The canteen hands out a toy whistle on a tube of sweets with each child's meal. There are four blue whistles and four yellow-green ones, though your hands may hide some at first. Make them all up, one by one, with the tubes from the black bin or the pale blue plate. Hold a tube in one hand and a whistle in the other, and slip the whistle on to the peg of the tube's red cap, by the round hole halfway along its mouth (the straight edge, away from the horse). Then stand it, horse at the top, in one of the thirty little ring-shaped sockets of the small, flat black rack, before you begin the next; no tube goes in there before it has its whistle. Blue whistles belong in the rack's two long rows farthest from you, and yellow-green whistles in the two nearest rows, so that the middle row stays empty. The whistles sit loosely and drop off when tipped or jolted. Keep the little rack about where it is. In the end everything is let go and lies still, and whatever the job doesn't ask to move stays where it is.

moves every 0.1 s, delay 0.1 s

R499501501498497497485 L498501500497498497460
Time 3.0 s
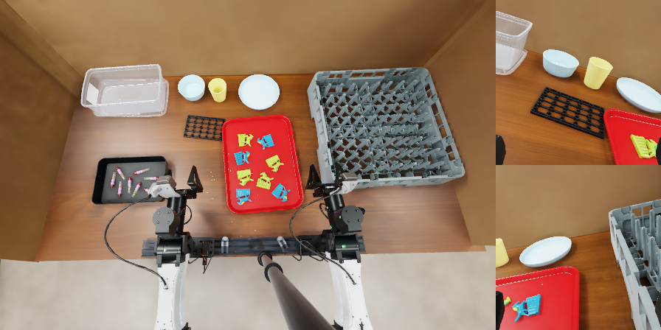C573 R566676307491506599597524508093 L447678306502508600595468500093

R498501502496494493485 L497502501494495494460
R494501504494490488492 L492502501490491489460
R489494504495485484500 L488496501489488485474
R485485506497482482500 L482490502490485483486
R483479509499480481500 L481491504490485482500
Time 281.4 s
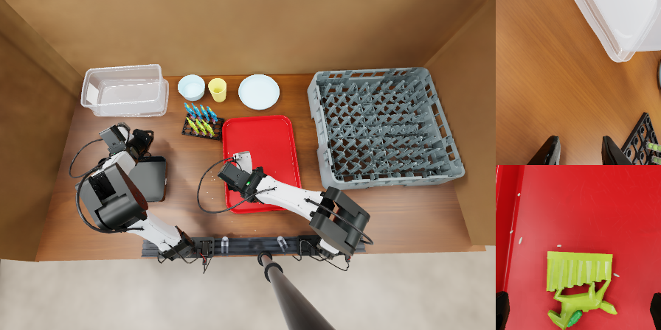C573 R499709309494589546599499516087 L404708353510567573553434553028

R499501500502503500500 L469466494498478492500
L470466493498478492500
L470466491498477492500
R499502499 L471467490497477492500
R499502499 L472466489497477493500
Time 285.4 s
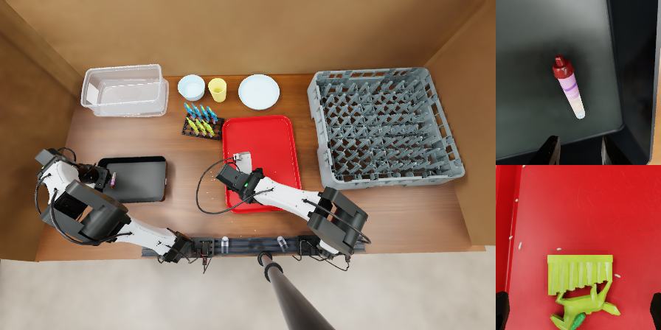C573 R498710310495587548599499511087 L367708309496597524403490524028

L501504494497499501500
L500502495
L499500497
hold
hold
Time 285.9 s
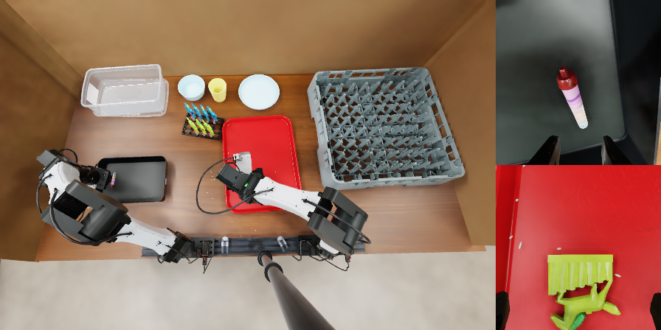C573 R498710309495587548599499511087 L367709308495598521403490523028

hold
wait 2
R500510508500499499500
R500519515
R503519514499499497500
R507514509498500497500 L501506500500502500500
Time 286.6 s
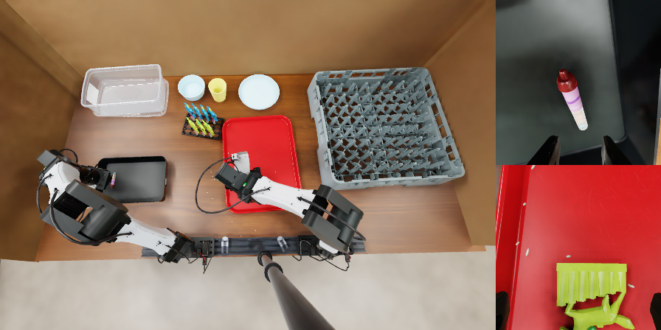C573 R496713311494587549599500513087 L367710307495598521403490523028

R505507507 L501513499500504500500
R503504506 L502513498500504500500
R505506505 L503512498500504499500
R506506504 L502512499499503499500
R508509503499501498500 L502513500500503499500
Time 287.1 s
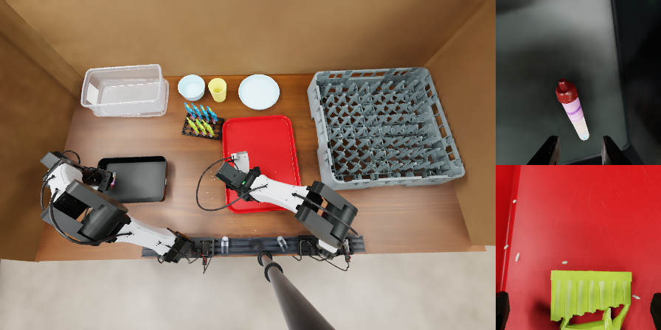C573 R496716312494588548599499514087 L367712307494597522404488524028

R508511503499501497500 L502515500499503498500
R508510503 L503515499499503497500
R508510503 L503514499499503498500
R507509503 L502514500499503498500
R507508503 L503513499499503498500
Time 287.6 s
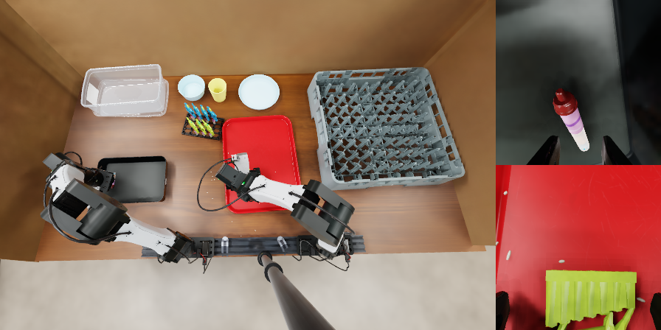C573 R497719312495588547599498514087 L367715307493597522404488524028

R507507504 L503513499499503498500
R507507503 L503513499499502498500
R508507503 L502512499499502498500
R509507503 L503511499499502498500
R509507502 L503509499499502498500
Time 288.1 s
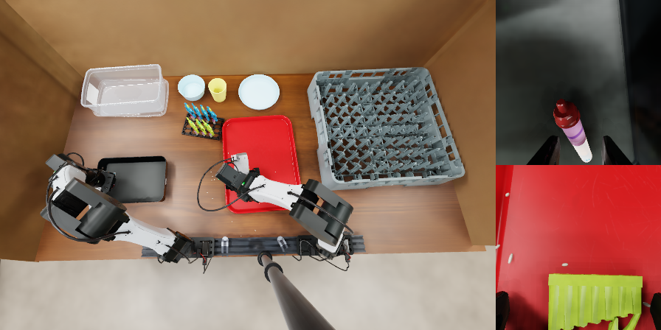C573 R496720312494587548599499514087 L367717307493597522404488524028

R509506502 L502508499499502498500
R509507502 L502507500499502498500
R509506502 L502507500499502498500
R508506502 L501505500
R508506500
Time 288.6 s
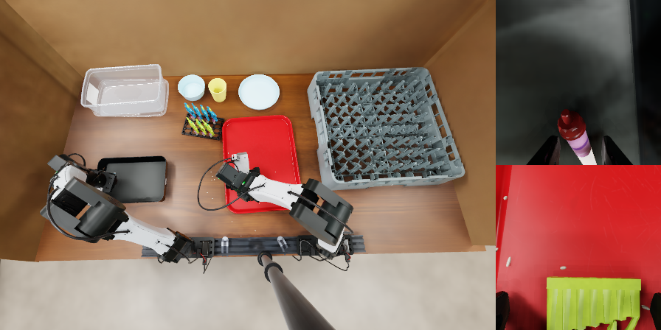C573 R496720313494587548599499513087 L367719307495598521404489525028

R507506499
R507506499
R506506499
R506506499
R506506499
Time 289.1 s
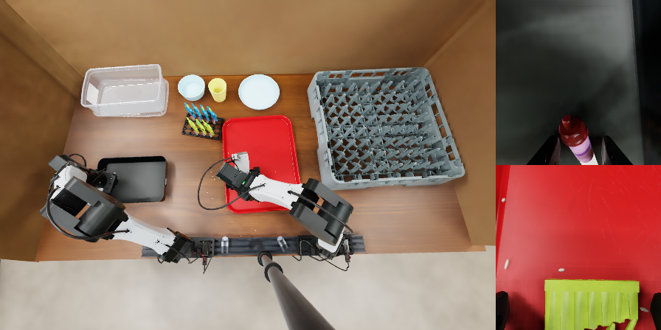C573 R496720313494587548599499513087 L368719307495598520404490526028

R506506499 L499498501
R506505499 L499498501
R506505499 L499498501
R505505499 L499498501
R505505499 L499498501
R505505499 L499498501
R505505499 L499499501
R505505499
R505505499
R504503500500500499500
R502501501500500500500
R503501500
R503501500500500500460 L500499500500500500478
R503501500500501500460 L500499500500500500478
R503501499499501499473 L500499500501500500492
R502501498499500499486 L500500500
R501501499499500500486
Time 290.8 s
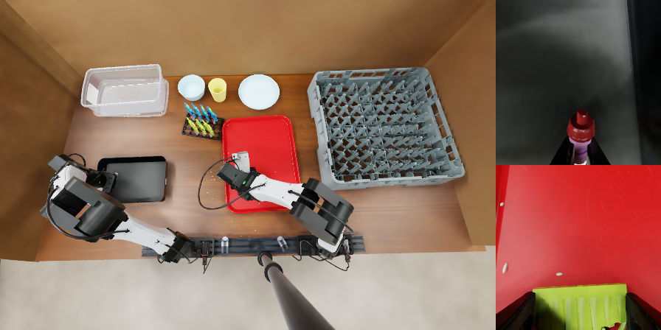C573 R497719314494587549599499513054 L367719307495598521404489526010

R501501499499500500486
hold
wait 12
R498491500501500502490 L498490501501500503500
R496482502503500505490 L496481503503500505500
R494473503504500507490 L494472504504500507500
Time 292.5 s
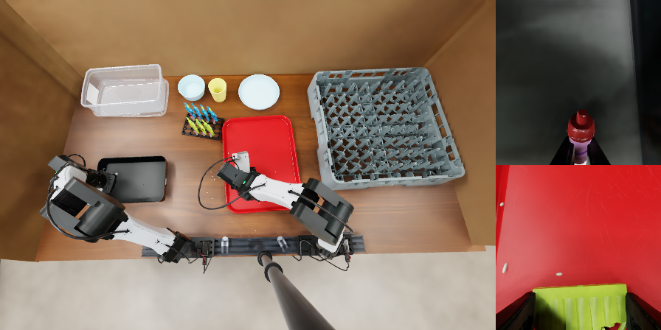C573 R497719314494587549599499513054 L367719307495598521404490526010

R492464505505500509490 L491465506505500509500
R489462505503502510490 L495470505505505508500
R486460506502504512490 L500478504504509507500
R483458508499508515490 L505485503504516508500
R479456510497511517490 L508487502504521509500
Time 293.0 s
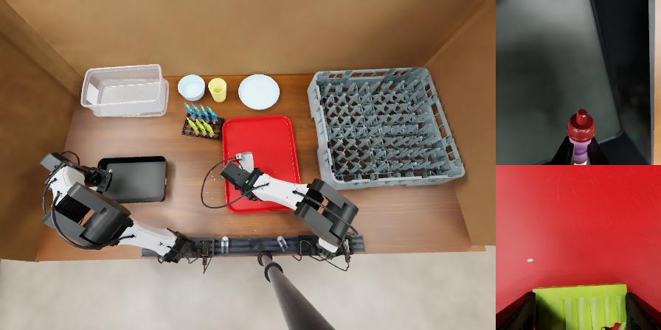C573 R501719312498589546599496512054 L366711308489596527406481528010

R476455513497513520490 L512487503504524509500
R473454514497514521490 L513486503505526510500
R475456513496514521490 L516486504505527511500
R476456513496514521490 L518486504505527511500
R477457513496514520490 L521486505506527511500
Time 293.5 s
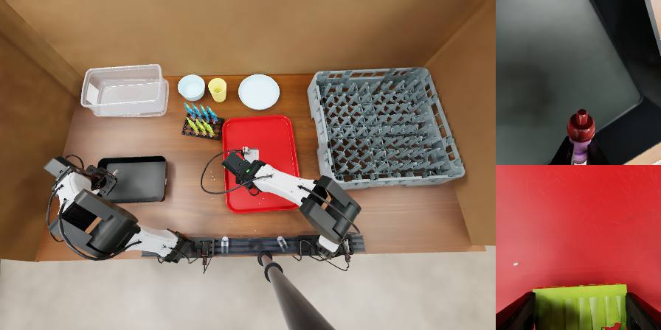C573 R504716312500595532600502494054 L372708308488593536421470554010

R478457512496514519490 L523486506506527511500
R478458513496514519490 L527487507506528511500
R480459514496514519490 L528487507506528511500
R481460514495514518490 L531487508507528511500
R482461513495514518490 L533486509507528512500
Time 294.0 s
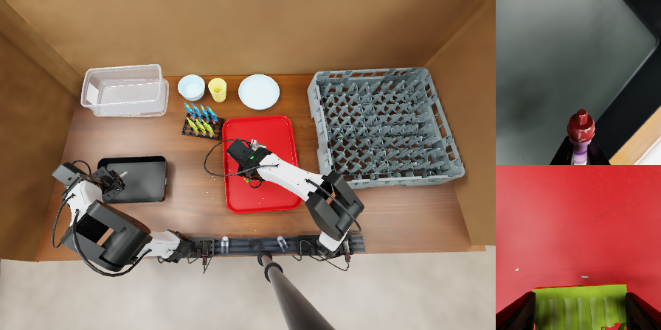C573 R506711313497598519596508475054 L381705307490589545445457572010

R482462514495514518490 L536486510507528512500
R483464513495514517490 L537487510507528512500
R484465513495514516490 L539487509508528512500
R485466513495514516490 L540488508508527511500
R486467513494513515490 L542488508508527512500
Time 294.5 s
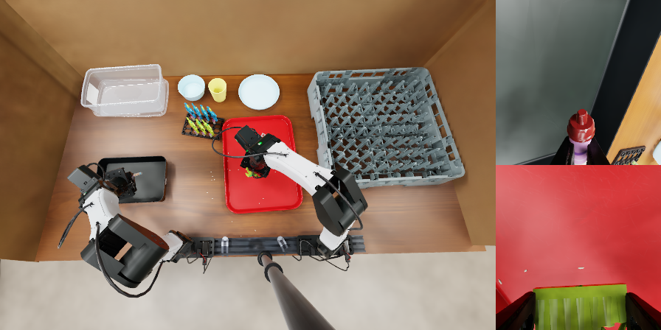C573 R509707315491599508590512458054 L394702307495584554474447581010

R487467514494513515490 L542488509508527512500
R487466515495513515490 L543488508509527512500
R487466514495514515490 L544488508509526511500
R488466515495514515490 L546489508509526511500
R488467515495513515490 L546489508509525511500
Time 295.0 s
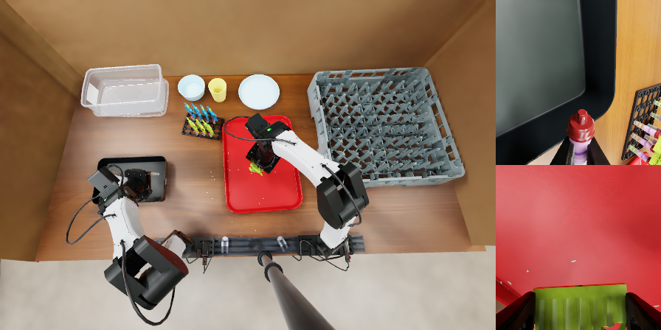C573 R512703316484599494580509441054 L411699308503578562508438578010

R486470514499509513490 L531492506507518508500
R486470513499509513490 L531492505507517508500
R488469513498510512490 L536492505508519508500
R488470514500509511490 L531493505506516506500
R488471515500509511490 L532492505507516507500
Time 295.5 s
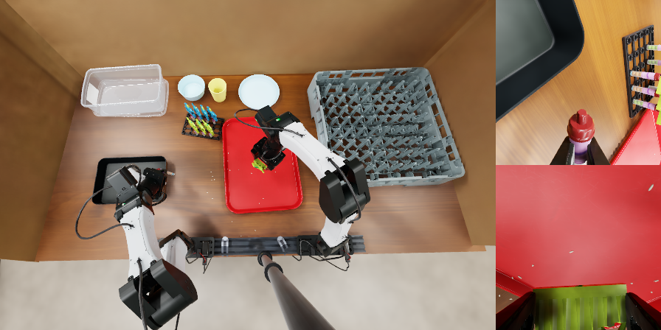C573 R515700317475596484569506428054 L427696310512572568536433565010

R489470514498510512490 L537493505508517508500
R488471514500508511490 L530494503506514507500
R489471515500509511490 L530494503506514507500
R490470514499510511490 L533495504507515509500
R489471515500509511490 L528496503506513508500
